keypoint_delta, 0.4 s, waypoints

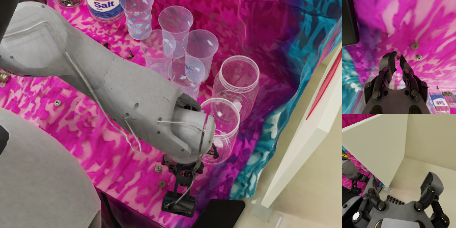R 329 621 189, 12 27 96, 99 0 -13, 121. L 24 957 326, 0 100 0, -98 0 22, 8. Camera 971, 0 89 45, 100 0 0

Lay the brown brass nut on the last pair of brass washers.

L480480489508500497493500504
